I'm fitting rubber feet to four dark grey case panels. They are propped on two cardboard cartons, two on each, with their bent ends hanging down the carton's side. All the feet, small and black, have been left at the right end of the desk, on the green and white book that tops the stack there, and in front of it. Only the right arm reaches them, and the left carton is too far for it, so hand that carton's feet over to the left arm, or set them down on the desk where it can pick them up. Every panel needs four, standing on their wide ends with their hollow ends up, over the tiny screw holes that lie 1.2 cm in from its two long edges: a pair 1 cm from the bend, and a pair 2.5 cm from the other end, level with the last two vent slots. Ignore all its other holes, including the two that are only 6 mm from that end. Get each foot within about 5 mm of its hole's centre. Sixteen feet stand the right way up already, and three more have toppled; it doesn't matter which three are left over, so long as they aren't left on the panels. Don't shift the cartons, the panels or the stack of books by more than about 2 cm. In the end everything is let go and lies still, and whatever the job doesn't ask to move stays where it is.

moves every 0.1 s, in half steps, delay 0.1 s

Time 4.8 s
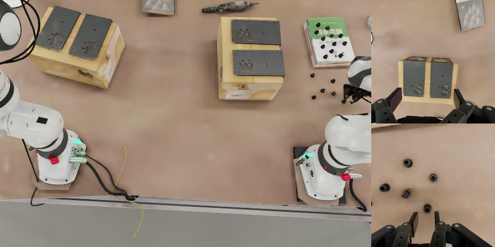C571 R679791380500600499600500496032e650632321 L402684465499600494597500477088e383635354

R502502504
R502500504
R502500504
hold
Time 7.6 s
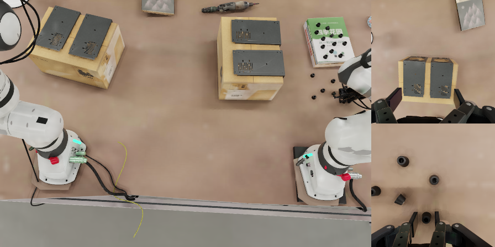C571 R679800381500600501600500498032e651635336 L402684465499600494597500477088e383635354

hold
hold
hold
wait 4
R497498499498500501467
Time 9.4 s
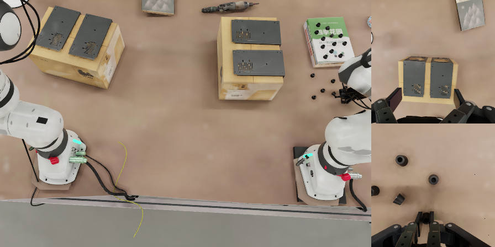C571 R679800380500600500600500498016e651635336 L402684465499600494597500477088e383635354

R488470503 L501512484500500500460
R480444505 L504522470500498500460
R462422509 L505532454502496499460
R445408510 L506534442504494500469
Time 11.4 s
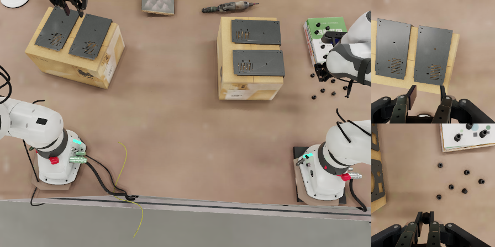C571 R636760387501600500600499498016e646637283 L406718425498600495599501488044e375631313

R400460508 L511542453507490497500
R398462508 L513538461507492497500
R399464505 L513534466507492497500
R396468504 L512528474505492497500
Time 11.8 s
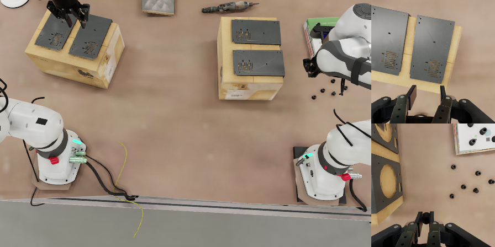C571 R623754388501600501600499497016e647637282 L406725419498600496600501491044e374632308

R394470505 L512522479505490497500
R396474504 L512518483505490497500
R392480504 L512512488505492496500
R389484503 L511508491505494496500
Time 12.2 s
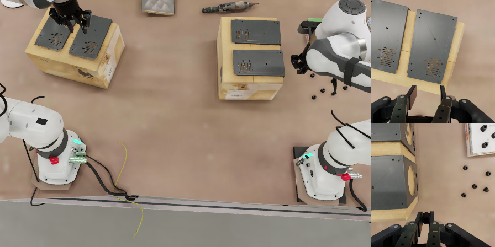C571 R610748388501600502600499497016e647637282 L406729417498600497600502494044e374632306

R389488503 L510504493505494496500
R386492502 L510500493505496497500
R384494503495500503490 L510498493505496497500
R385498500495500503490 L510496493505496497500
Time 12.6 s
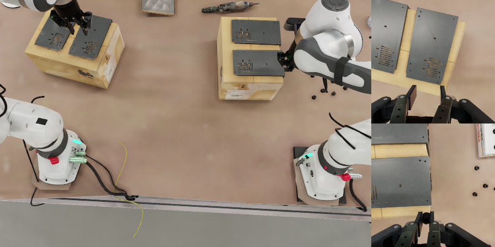C571 R597744389501600503600499497016e646636286 L406730417499600498600501495044e374632306

R383500499492500502490 L510496493505496496500
R380504498492500502490 L510494493
R380506498493500503490 L508496494
R377510497493500503490 L506496495
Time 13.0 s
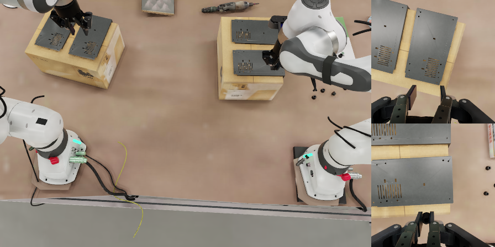C571 R583742389502600504600498497016e643634291 L407730416500600499600500497044e374633305

R377512495493500503490 L505498496
R378514494493500503490
R377518495493500503490
R375520496493500503490
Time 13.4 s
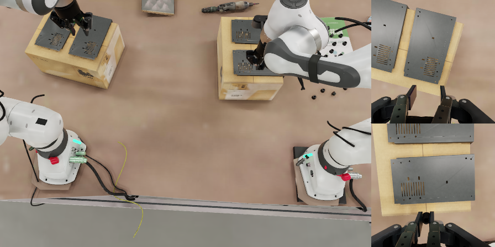C571 R569741388502600503600498497016e639632298 L408730415501600500600499497044e373633303

R377524497493500503490
R377528500495498503490
R375532501495498503490
R377534500495498503490
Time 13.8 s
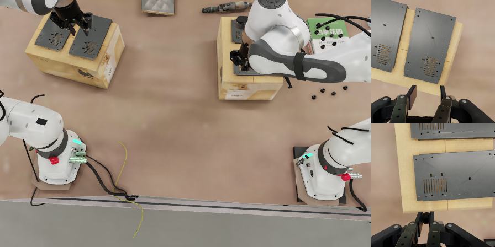C571 R555742387502600502600498496016e634632306 L408730415501600500600499497044e373633303

R375540501495498504490
R372544500495498504490
R374546499496498506490
R373554497494498507490
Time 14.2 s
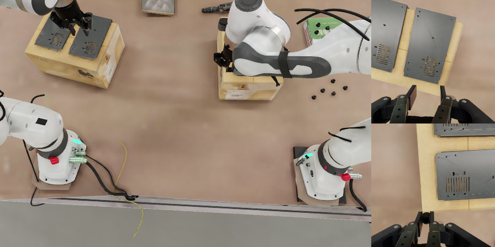C571 R542744387503600503600497497016e628632317 L408730415501600500600499497044e373633303

R374560494494498507490
R378564494494500505490
R382574493494500505490
R386582491494500505490
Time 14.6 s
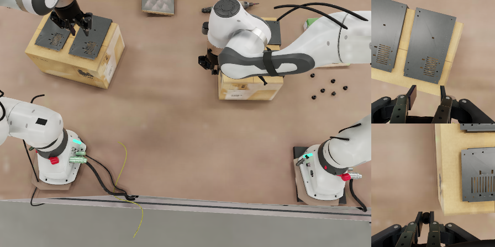C571 R529750387503600503600497497016e621635328 L408730415501600500600499497044e373633303

R389584489493498508490
R396592489493498508490
R404598487493498508490
R411600488494500505490
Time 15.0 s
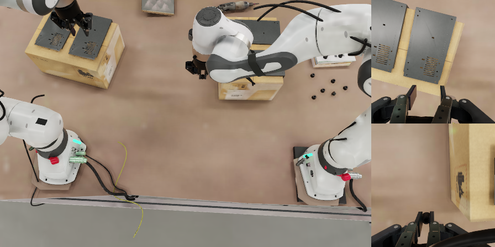C571 R518759387503600503600497497016e614641338 L408730415501600500600499497044e373633304

R420606489494500505490
R426612488494500507490
R432612487494500507490
R441614487494500507490
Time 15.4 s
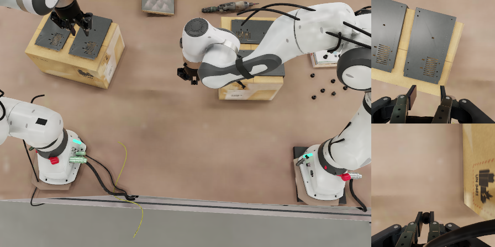C571 R511772387503600503600497497016e607647346 L408730416501600500600499497044e373633304

R448610487494500507490
R452600487494498507490
R458588486494498507490
R462574484496500506490
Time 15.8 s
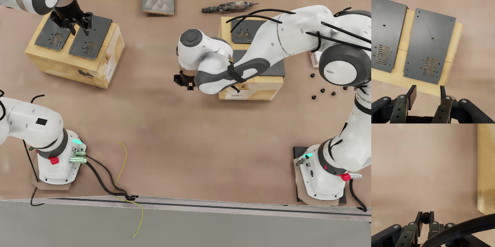C571 R508785388503600502600497497016e601654352 L408730416501600500600499497044e373633304

R465564485496500506490
R468554484496500506490
R470548483496500506490
R470544483496500506490
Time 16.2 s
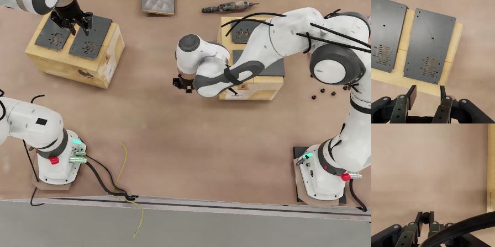C571 R506792388503600502600497497016e598658354 L408730416501600500600499497044e373633304

R472540482496500506490
R472540482496500506490
R474542481496500506490
R475540483496500506490
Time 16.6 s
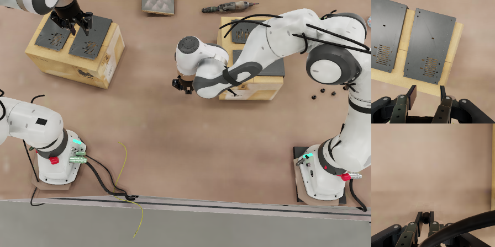C571 R506794388503600502600497497016e597660355 L408730416501600500600499497044e373633304

R475536483496498506490
R474530481496498506490
R474526481496500506490
R476524480496500506490
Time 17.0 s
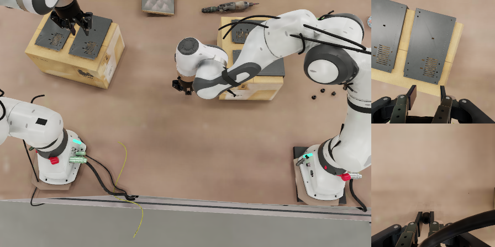C571 R506796388503600502600497497016e596661356 L408730416501600500600499497044e373633304

R476522480496500506490
R476522480496500506490
R481522482496500506490
R486516489
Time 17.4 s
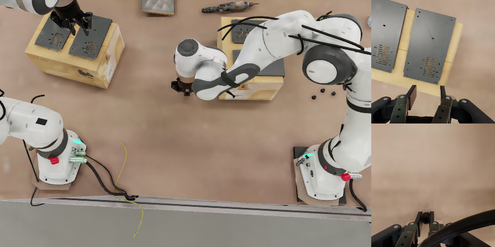C571 R504798387502600501600498497016e595662356 L408730416501600500600499497044e373633304

R493508494
hold
R500494500
R502494499
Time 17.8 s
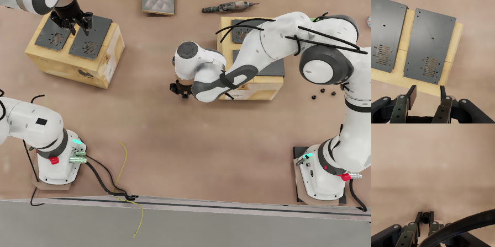C571 R503800386500600500600500497016e594663357 L408730416501600500600499497044e373633304

R504494498
R504496498
R504496498
R504496498
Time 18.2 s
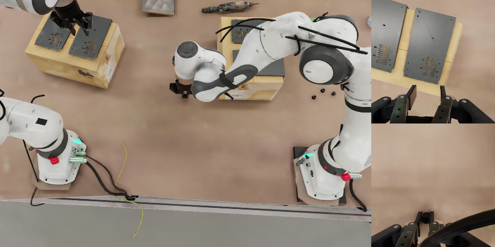C571 R502800386500600500600500497016e594663357 L408730416501600500600499497044e373633304

R504496498
R504496498
R504496500
R504496500
R504496500
R504498498
R505498497
R505500497
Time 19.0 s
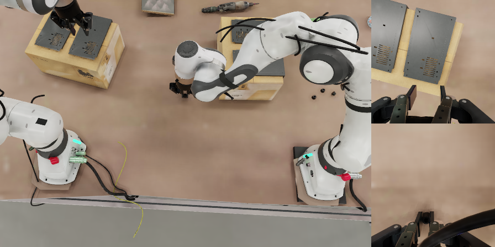C571 R502799386500600500600500496016e594663357 L408730416501600500600499497044e373633304

R505500497
R505500497499498498527
R504500498499498498527
R504500498499498498527
R502500499499498498519
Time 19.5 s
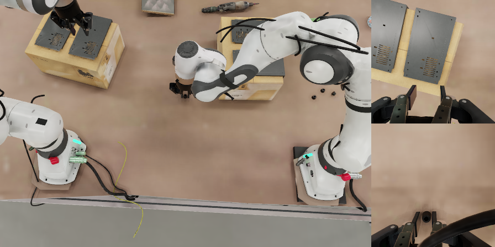C571 R503799386500600500600500497028e594663357 L408730416501600500600499497044e373633304

R503500501499500498510
R503498501
hold
hold
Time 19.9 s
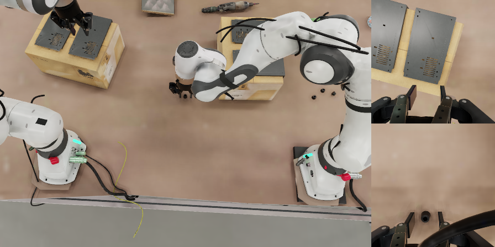C571 R503799386500600500600500497043e594663357 L408730416501600500600499497044e373633304

hold
hold
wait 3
R497482499500500500489 L510506498
R497462499500500500489 L519510493
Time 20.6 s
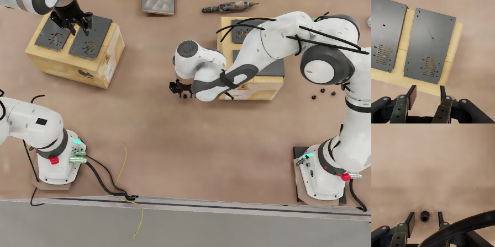C571 R503799386501600500600499497042e595662356 L408730416501600500600499497044e373633304

R500434500500500500492 L533518489
R505414502 L544524486
R512402503 L552532485
R521398503 L557538485
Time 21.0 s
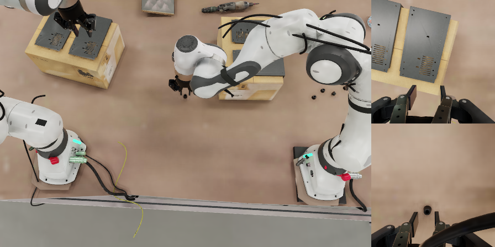C571 R503790386501600499600499497032e597659354 L411730414501600499600499495044e373633304

R527402501 L556540487
R537406498 L556542487503494501500
R544410500 L556542487503494501500
R547414501 L556540487503494501500
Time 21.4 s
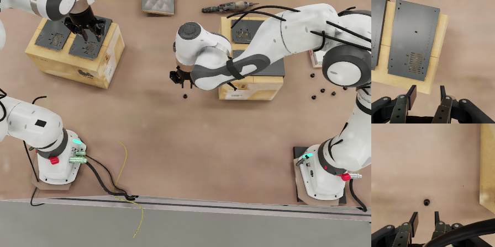C571 R505775387500600499600500497032e603651350 L419734412500600498600500494044e374632306

R556418503 L556540487504494498500
R563420504 L556540487504494498500
R568424504 L554540488504494498500
R577430504 L553540486504494498500
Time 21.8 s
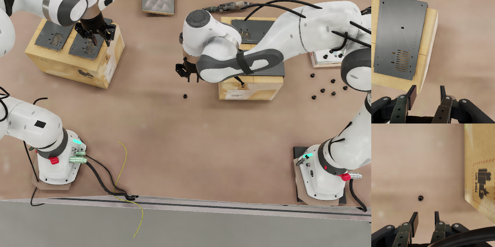C571 R511763387501600499600499497032e610644343 L427738409500600498600500494044e376632309

R583436504 L554540488504494498500
R588442504 L553540486504494498500
R595450505 L553540486504494498500
R597454506 L555542486504494498500
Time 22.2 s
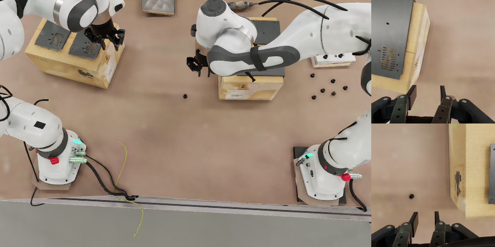C571 R522753388501600498600499497032e617638335 L434741407500600498600500494044e377631311

R597460506 L553540486504494498500
R602464506 L553540486502494499500
R604468507 L556540487502494499500
R605472509 L556538487502492499500
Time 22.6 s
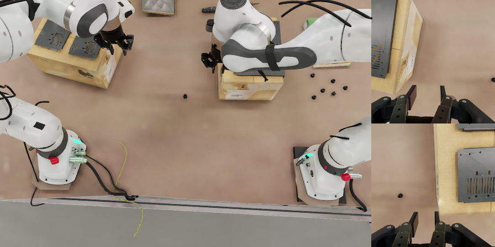C571 R535748388501600498600499497032e624634325 L441745404499600498600501494044e379631314

R605474509 L559538490504492498500
R604476507 L562536491503494497500
R602478506 L560534492503494497500
R604480505 L562534491501494497500
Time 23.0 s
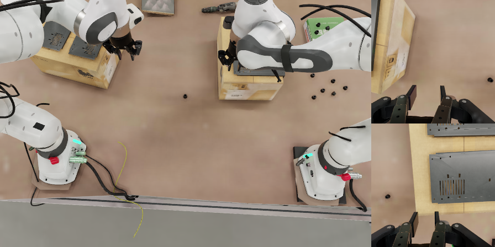C571 R549745389501600498600499497032e630632315 L448750402499600499600501494044e382630318

R605482504 L562534491501494497500
R604482505 L562534491501494497500
R604486505 L562536491501494497500
R603488503 L562538491502494499500
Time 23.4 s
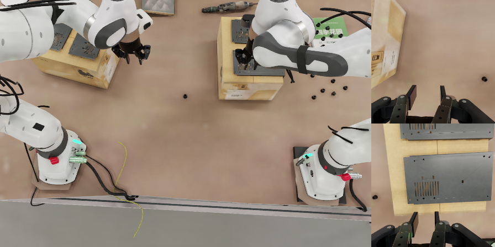C571 R564743389501600498600499497032e635632305 L455753400499600499600501495044e385630322

R602490501503500503500 L560536492
R602494501 L560538492
R602498501 L559538495
R599500500 L557538496
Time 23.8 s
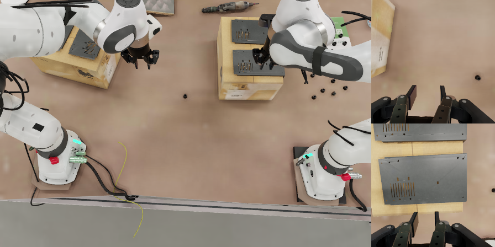C571 R579742389501600498600499497032e640633297 L463757397500600498600500495044e388631327

R599506500 L557538496
R599510500 L557538496
R599512500 L557538496
R600520502 L559538495
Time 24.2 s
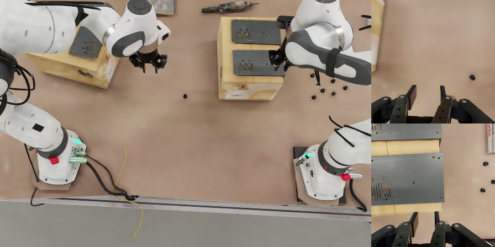C571 R593744388500600497600500497032e643634290 L469762395499600498600501496044e392631332

R601524504 L561538494
R600528507505500497500 L561538494
R596536508507500497500 L560540492
R594542512510498498500 L560540492
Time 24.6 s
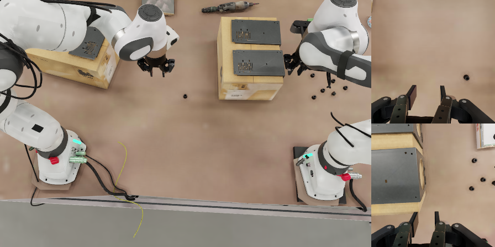C571 R606748386499600495600501497032e645636285 L476766393499600498600501496044e396633338

R590546514510498498500 L560540492
R588550514510498498500 L562542491
R585554513510498498500 L562542491
R584556514510498498500 L561542489
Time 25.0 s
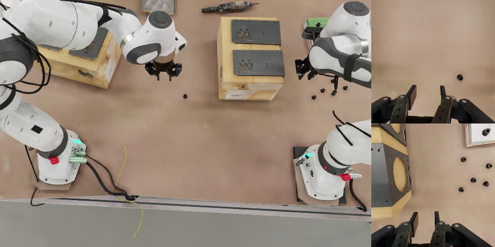C571 R618755385499600495600501497032e645636284 L483771391498600499600502496044e400635344

R581562513508500498500 L561544489
R579568514507500497500 L561544489
R576570516505498497500 L560544492502498495500
R571576516505498496500 L558546493502496495500
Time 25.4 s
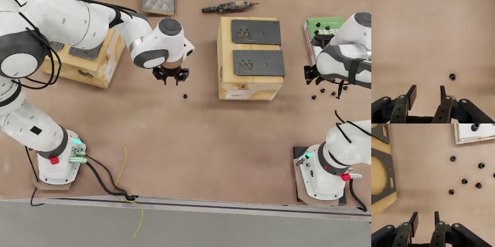C571 R629764384498600496600501496032e644635286 L489776389498600498600502496044e405638349

R569582517505498496500 L557548494502496495500
R567584516505498496500 L555548495503496497500
R560586516 L551550496
R551580516 L547546498
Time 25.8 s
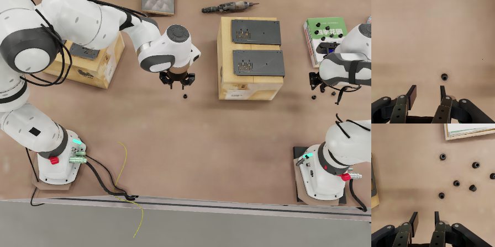C571 R638775383499600497600501496032e643633295 L495782387498600498600502496044e410642354

R543568517 L541540499502498495500
R535560519 L535536499502498495500
R529552520 L529530502502496495500
R524544520 L526526503505496496500
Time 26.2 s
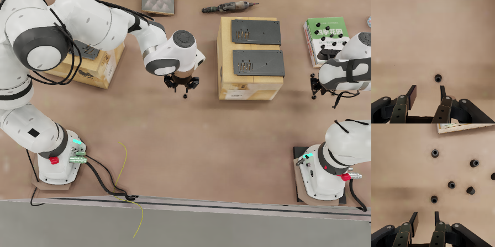C571 R643784383499600497600501496032e643631308 L499787386498600498600502495044e414646357

R523536520 L523522503505496496500
R521530521 L521520502505498496500
R519526522 L521518502504498494500
R517526523 L519516502502496495500
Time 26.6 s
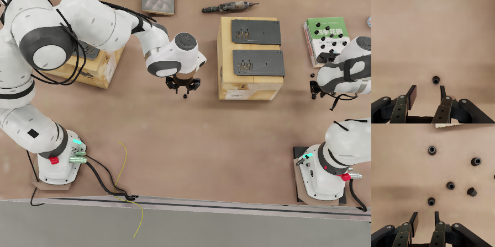C571 R644789382499600496600501496032e643631315 L500790386498600498600502496044e416647359

R515522524 L517516503502496495500
R514520525 L516514501502496495500
R514520525 L516514501504498494500
R512514525 L516510501504498494500
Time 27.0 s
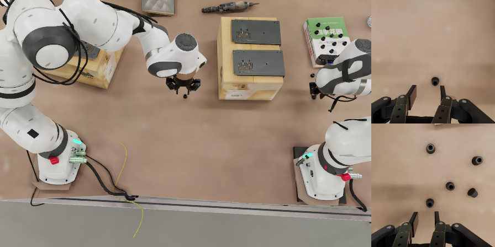C571 R645792382499600496600500497032e643632319 L500791386498600498600502496044e417648359

R512510525 L516508501505498496500
R510506526 L513506500505496496500
R510504526 L513506500503496497500
R510504526 L513504500
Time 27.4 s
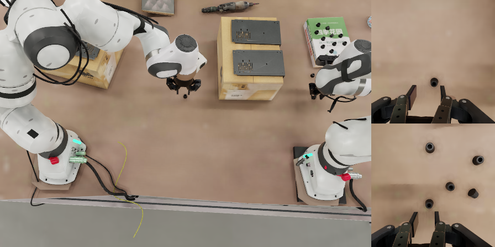C571 R645793382500600496600500497032e643632322 L501792386498600499600502496044e417649360

R509504520 L509504500
R506504513 L505502502
R503504507
hold
